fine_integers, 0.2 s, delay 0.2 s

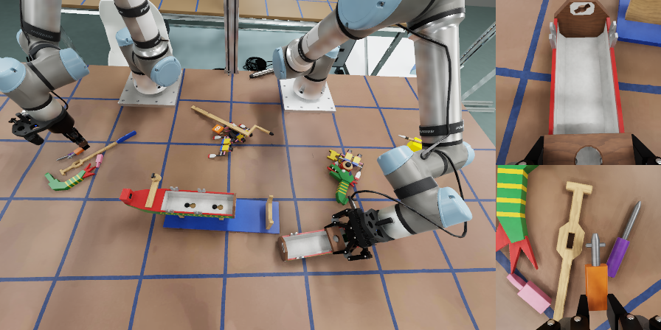R 358 -540 40, -2 -2 -100, -60 -80 3, 20. L 702 323 44, 7 -50 -87, -99 -14 0, 71. Camera 816 17 706, -50 7 -86, 2 100 6
35787,-54038,3965,29521,-9938,-123,1956,70211,32250,4394,20748,-17936,5544,7125

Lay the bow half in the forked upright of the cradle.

35773,-54039,3957,29522,-9938,-131,0,70182,32319,5352,20751,-17947,5544,3115
